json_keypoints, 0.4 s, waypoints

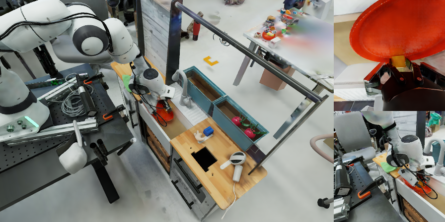R 631 -69 -65, 27 1 -96, 1 100 1, 50. Camera 245 -728 927, 30 52 -80, 87 -50 1
{"arm": {"points": [598.1, -69.4, 50.1, 630.1, -103.7, -65.8, 630.9, -33.8, -65.2]}}

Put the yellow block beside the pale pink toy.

{"arm": {"points": [576.1, -71.2, 135.7, 607.2, -83.3, 19.4, 607.2, -53.5, 20.1]}}
